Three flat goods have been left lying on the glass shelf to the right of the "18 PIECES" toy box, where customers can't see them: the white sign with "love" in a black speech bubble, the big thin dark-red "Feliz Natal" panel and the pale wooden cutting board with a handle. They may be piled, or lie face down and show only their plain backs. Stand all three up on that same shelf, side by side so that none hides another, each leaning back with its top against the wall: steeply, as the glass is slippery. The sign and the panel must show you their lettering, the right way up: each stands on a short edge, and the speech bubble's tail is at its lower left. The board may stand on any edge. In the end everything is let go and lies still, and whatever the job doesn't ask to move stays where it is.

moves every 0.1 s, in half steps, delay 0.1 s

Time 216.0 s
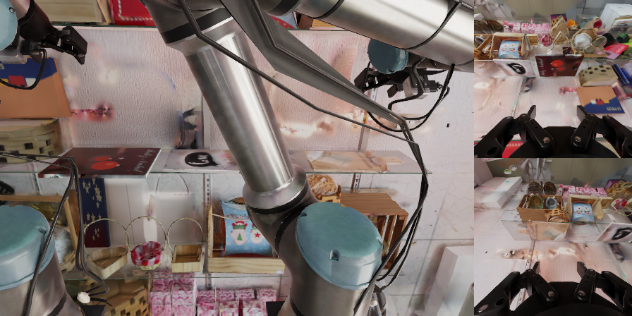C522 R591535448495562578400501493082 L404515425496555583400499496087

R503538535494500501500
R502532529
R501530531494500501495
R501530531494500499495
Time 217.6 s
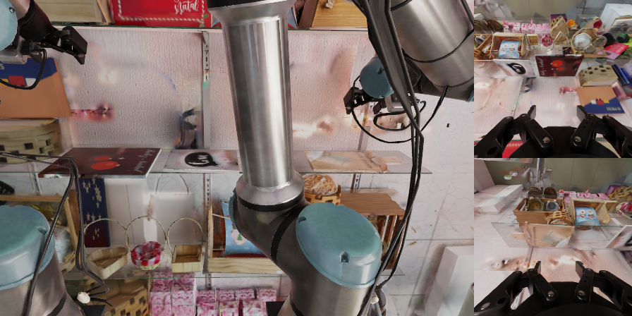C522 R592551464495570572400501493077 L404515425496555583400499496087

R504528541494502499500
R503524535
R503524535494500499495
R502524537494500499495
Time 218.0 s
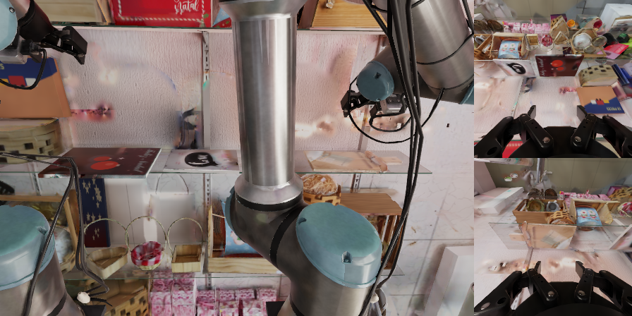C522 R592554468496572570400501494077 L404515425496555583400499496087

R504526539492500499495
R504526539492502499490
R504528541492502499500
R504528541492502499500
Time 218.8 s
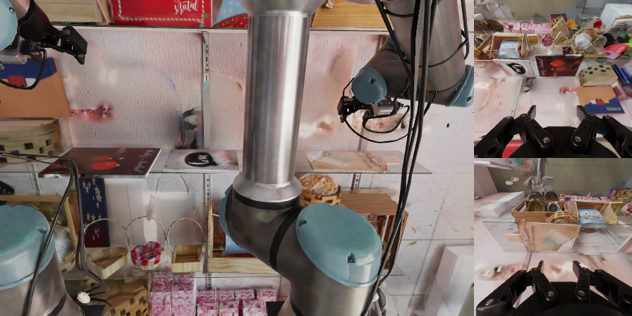C522 R593560477498576565400501495067 L404515425496555583400499496087

R504526537492502501500
R506528539492502501500
R506528541492502499500
R506530541492502499500
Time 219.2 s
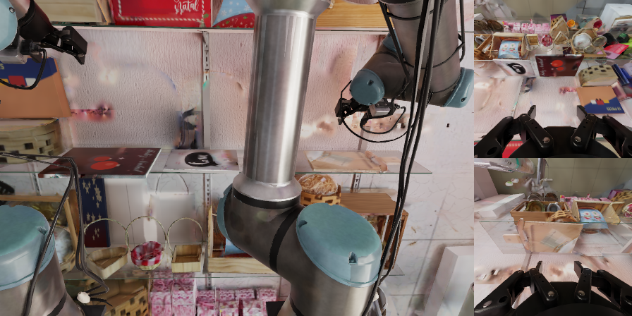C522 R594563481498578563400501495072 L404515425496555583400499496087

R506530541492500499500
R505526535494500499500
R505526535494500499496
R507526535492500501500
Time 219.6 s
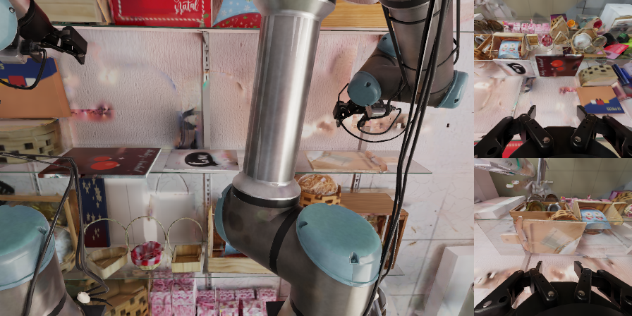C522 R594567486498580560400501495072 L404515425496555583400499496087

R506526537492502501500
R508528540492502501490
R508530540492502501500
R508530540492502501500
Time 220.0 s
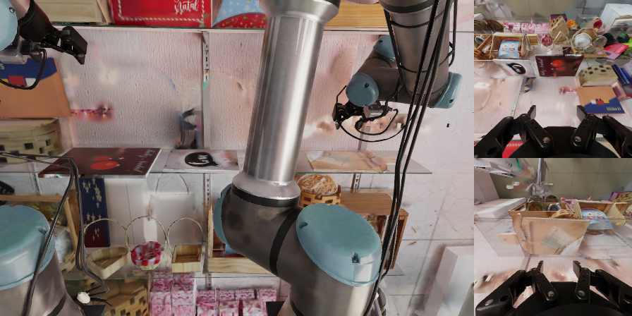C522 R595570490498582558400501496068 L404515425496555583400499496087

R508530540490500498500
R507526533492500499504
R507528533492500499500
R507528533492500501500
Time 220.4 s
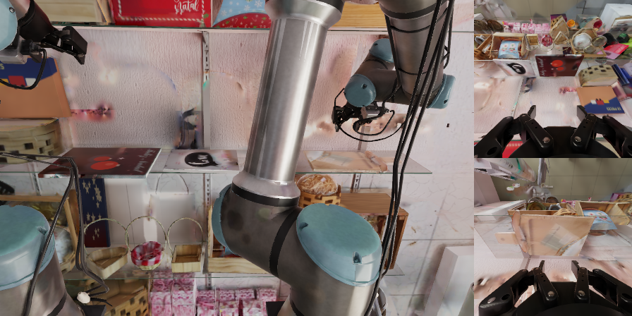C522 R596573495499584555400501496062 L404515425496555583400499496087

R507530535492502501500
R508530538490502500500
R508532538490502500500
R510532540490500500500
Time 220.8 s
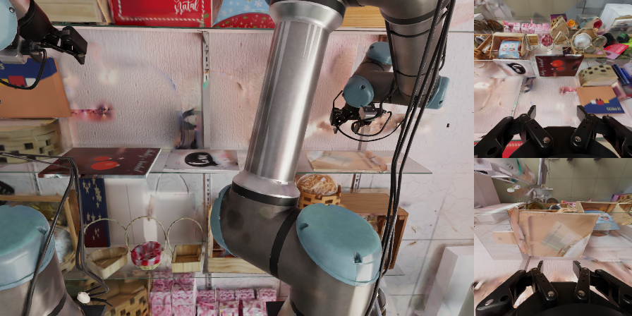C522 R597577499499585552400501496068 L404515425496555583400499496087

R510532540490500500500
R509528534492500501500
R507528533492500501495
R507528533492502501495
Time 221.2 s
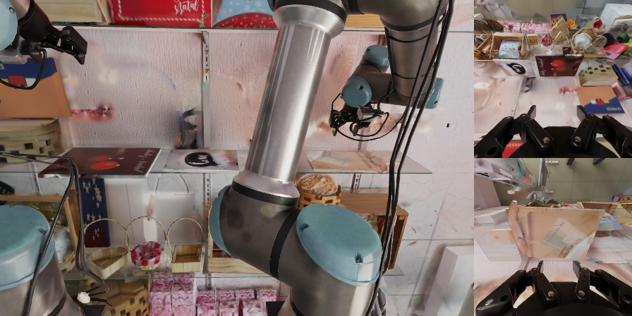C522 R598580503499588548400501497068 L404515425496555583400499496087

R509528536492502501495
R509530536492502501490
R510530538492500501500
R510532538490500500500
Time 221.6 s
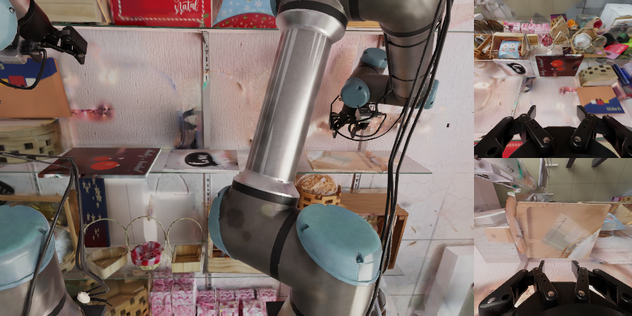C522 R599583507499589545400500497062 L404515425496555583400499496087

R510532538490500500500
R507528533492500501504
R507528533492500501500
R505528533494500501500
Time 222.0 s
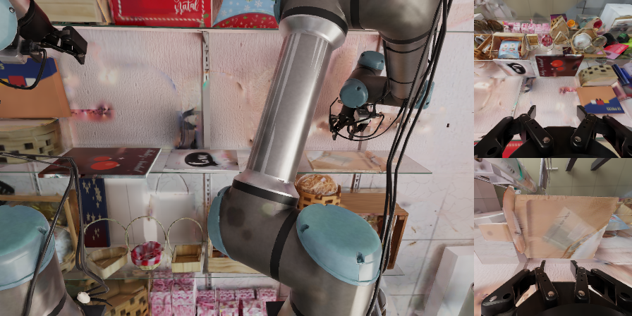C522 R600587512499591542400500497057 L404515425496555583400499496087

R505528533
R505528533494502499500
R503526531
R504524529
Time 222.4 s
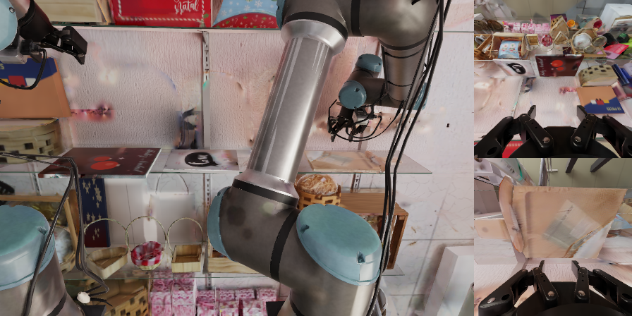C522 R601590516499592540400500497063 L404515425496555583400499496087

R504522525496500499500
R502522523
R503516517
R501516516
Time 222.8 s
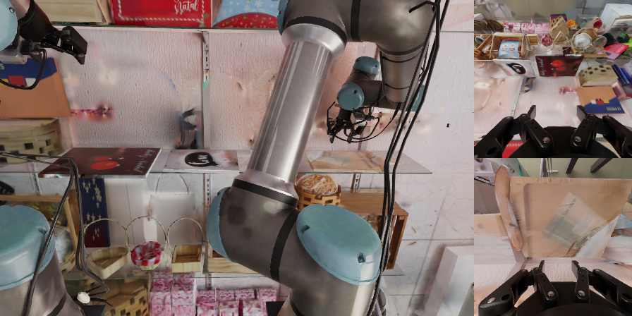C522 R601592519500592539400500498063 L404515425496555583400499496087

R500514514
R500514514
R500514514
R500512514
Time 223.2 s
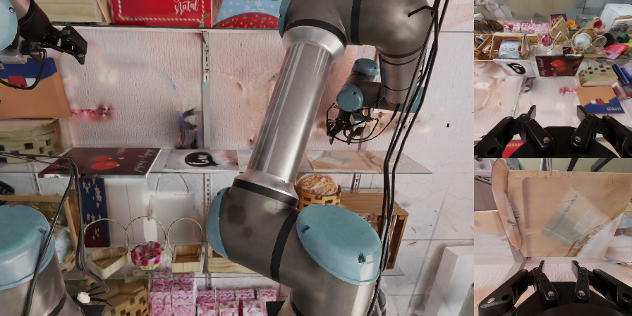C522 R601594520499592538400500498063 L404515425496555583400499496087

R500512514
R500510514
R500510512
R500510510
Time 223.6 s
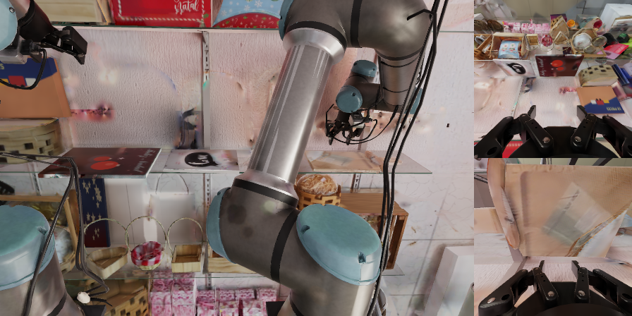C522 R601595522499592538400500498063 L404515425496555583400499496087

R498508510
R499508508
R499508508
R499508508
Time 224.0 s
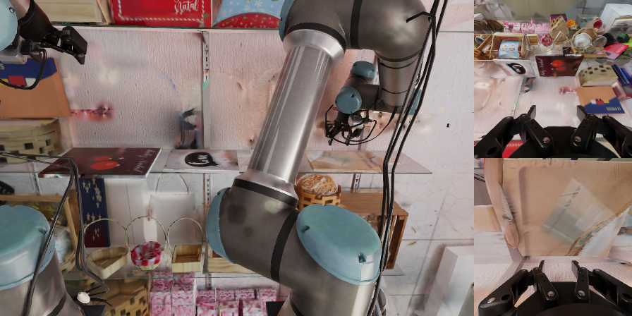C522 R601596523499592538400500498063 L404515425496555583400499496087

R501508508
R501506508
R501506508
R501506508
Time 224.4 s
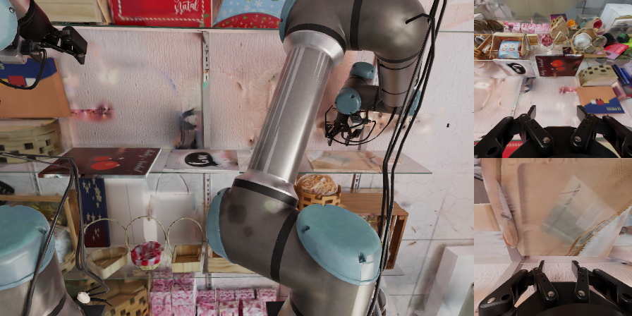C522 R601597523499592538400500498063 L404515425496555583400499496087

R499508508
R499508508
R499506508
R499504506
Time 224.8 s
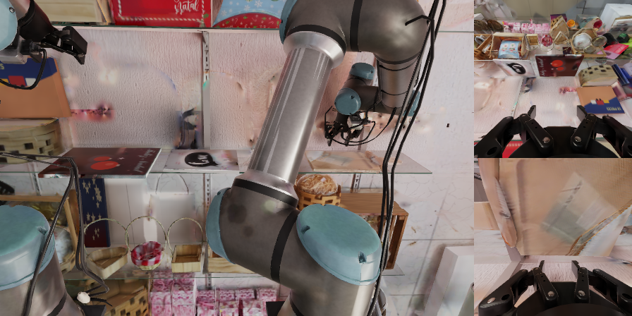C522 R601597524499592538400500498063 L404515425496555583400499496087

R499504504
R499502504
hold
hold
hold
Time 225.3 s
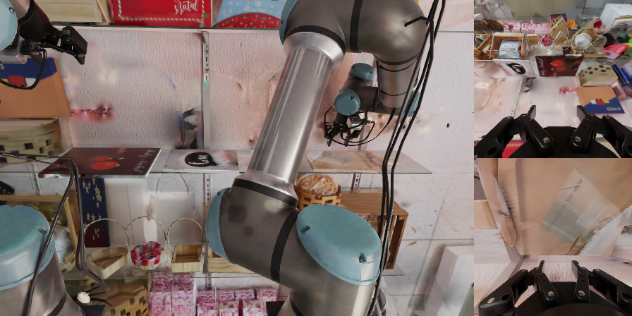C522 R601598525499592538400500498063 L404515425496555583400499496087

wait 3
R500502500498500502500
R500504502
R500504502
R499506504
R499506504
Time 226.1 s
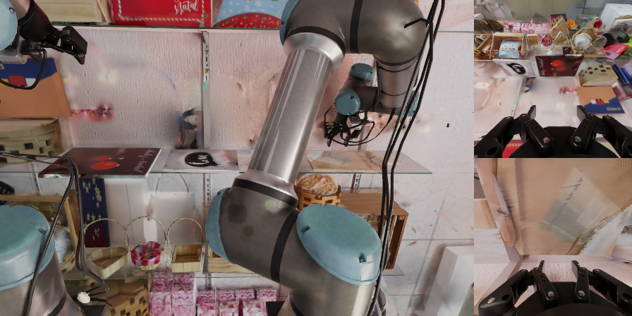C522 R601598525499593537400500498063 L404515425496555583400499496087

R499506506
R499504506
R499506506
R501506504
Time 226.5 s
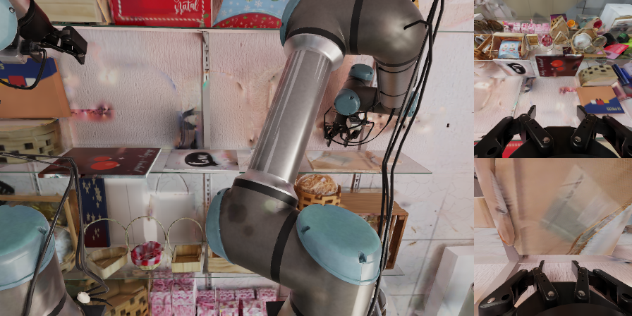C522 R601599526499593537400500498063 L404515425496555583400499496087

R501506504
R501506504
R499506504498502500500
R499506504
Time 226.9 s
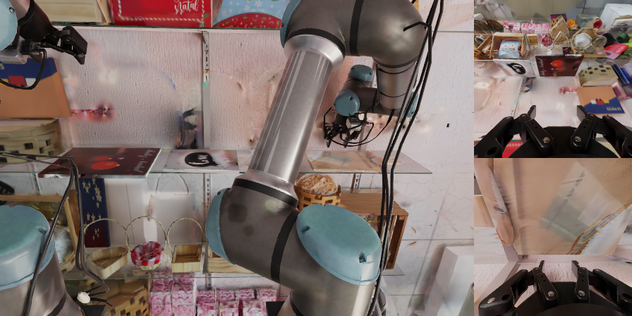C522 R601600526499593537400500498063 L404515425496555583400499496087

R500508502
R500508502
R500508500
R500508500
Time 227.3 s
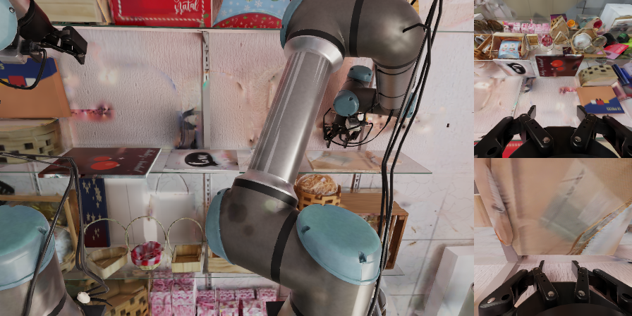C522 R601600527499593536400500498063 L404515425496555583400499496087

R500508500
R500508500
R500508500
R500510500
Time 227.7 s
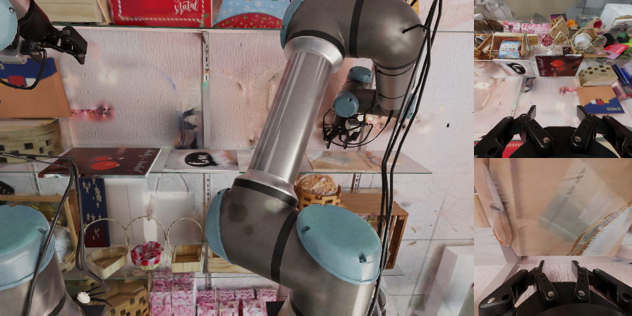C522 R601601527499593536400500498063 L404515425496555583400499496087

R498510498
R498510498
R498510498
R500510498
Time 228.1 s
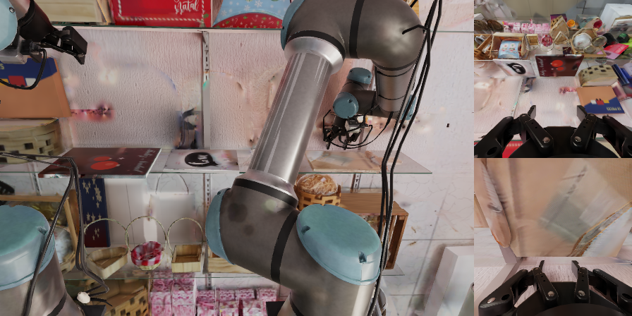C522 R601602527499593536400500498063 L404515425496555583400499496087

R500510500
R500510500
R500510500
R500510498
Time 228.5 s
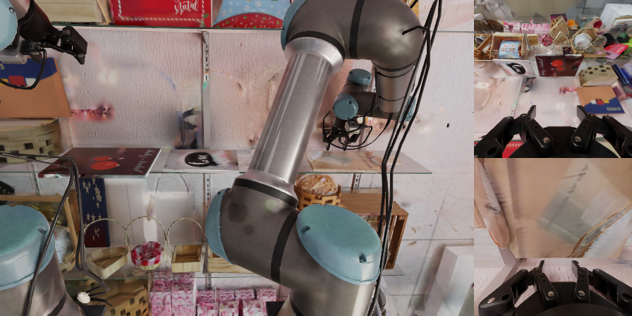C522 R601603527499593536400500498063 L404515425496555583400499496087

R498510498
R498510498
R498510498
R500510498
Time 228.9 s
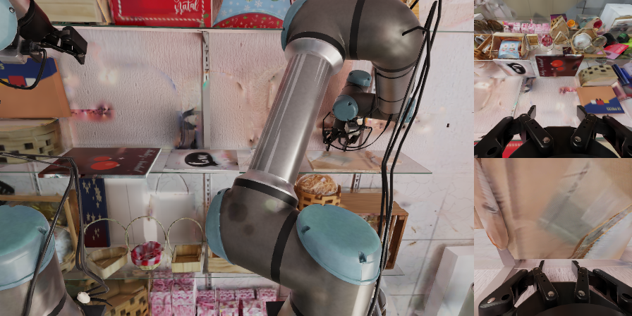C522 R601604527499593536400500498063 L404515425496555583400499496087

R500510500
R500510500
R498510498
R500500500
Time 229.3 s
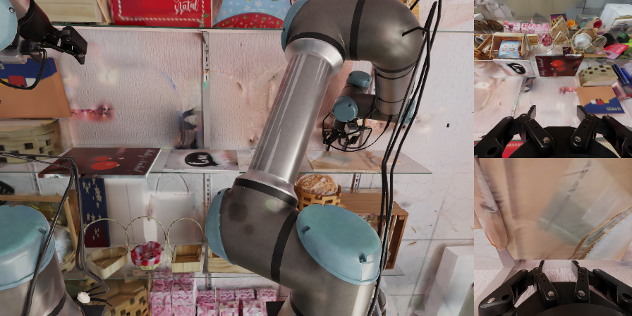C522 R601605527499593537400500498063 L404515425496555583400499496087

hold
R500498500
R500496500
hold
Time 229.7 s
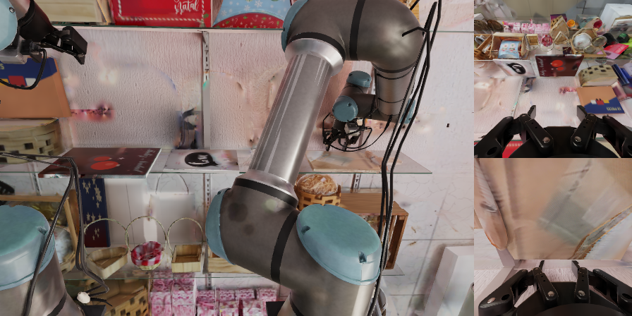C522 R601605527499593536400500498063 L404515425496555583400499496087

R500496488500496500500
R500494476500494500500
R501494470502492500500
R502494462502492500500
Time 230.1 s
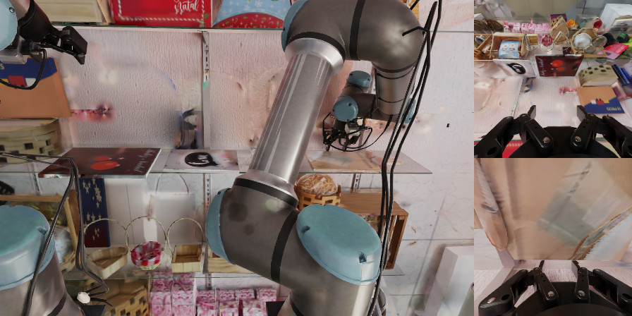C522 R601605526499593536400500497063 L404515425496555583400499496087

R503494458502490498500
R502494460500490498500
R503494458500490498500
R503494458500490500500
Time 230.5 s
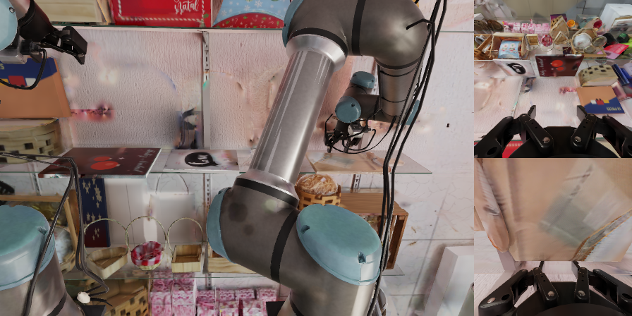C522 R601604522497593536400500494063 L404515425496555583400499496087

R502494460500490500500
R502494460502490500500
R502494462502490500500
R502494464502490500500
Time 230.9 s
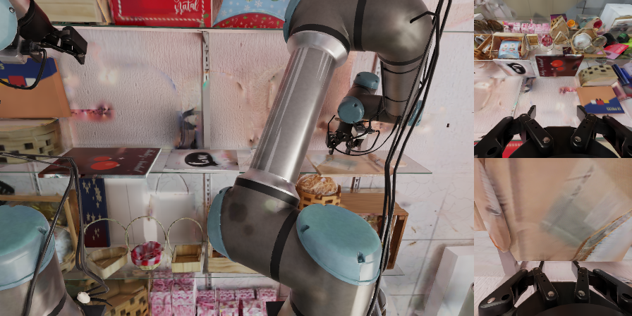C522 R602604517496593536401500489063 L404515425496555583400499496087

R501494468500492500500
R501494478
R502494484
R502480490
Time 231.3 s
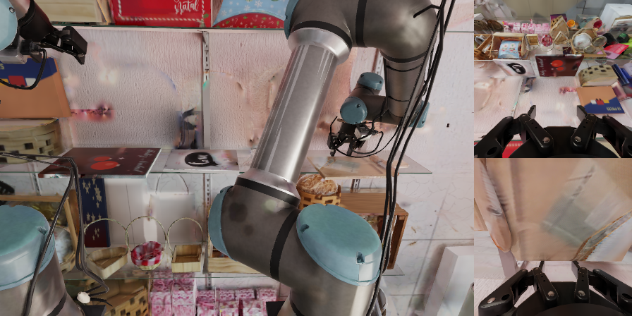C522 R602604513495593536401500486063 L404515425496555583400499496087

R501464494
R501448496
R500438498
R502446500
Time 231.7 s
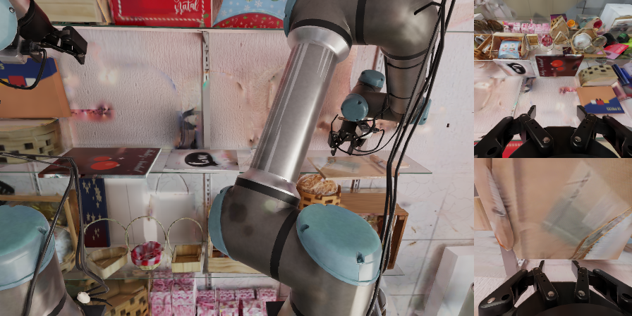C522 R602601512494593535401499485063 L404515425496555583400499496087

R502460500
R502474500
R502484500
R502488500
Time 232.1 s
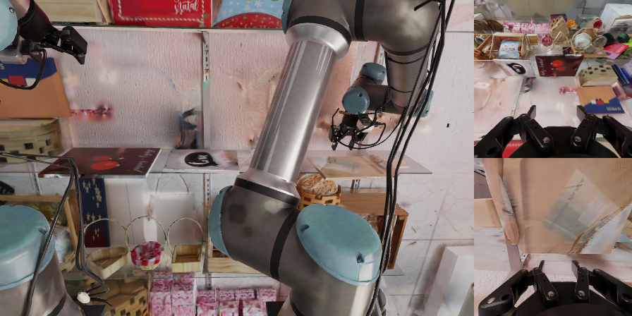C522 R602597512494593535401499485063 L404515425496555583400499496087

R502492500
R500496500
hold
hold
